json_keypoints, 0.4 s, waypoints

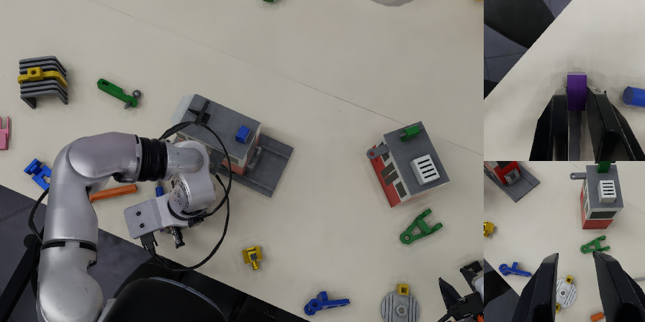R 232 -280 259, 53 49 -69, 68 -73 0, 27. L 166 126 15, -28 28 -92, 72 69 -1, 14. Camera 105 -42 946, 23 10 -97, 40 -92 0
{"right": {"points": [168.1, -339.8, 342.0, 215.7, -263.4, 259.3, 247.8, -297.6, 259.5]}, "left": {"points": [199.6, 92.9, 125.0, 178.3, 137.7, 14.4, 153.9, 114.5, 14.9]}}

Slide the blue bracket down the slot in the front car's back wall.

{"right": {"points": [168.2, -339.9, 341.9, 215.6, -263.3, 259.2, 248.0, -297.8, 259.4]}, "left": {"points": [201.3, 93.0, 125.6, 184.3, 142.3, 15.0, 150.5, 109.9, 15.7]}}
